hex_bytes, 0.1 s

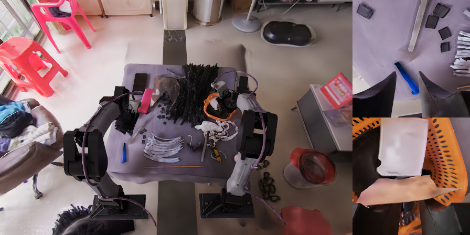R 245 838 544, -26 84 48, 76 -13 64, 22. L -242 814 398, 5 99 16, 95 0 -30, 31. Camera 886, -1 86 51, 100 1 0

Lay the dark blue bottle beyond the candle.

8097F98048028037F5C0881F8048297E9826851A1F
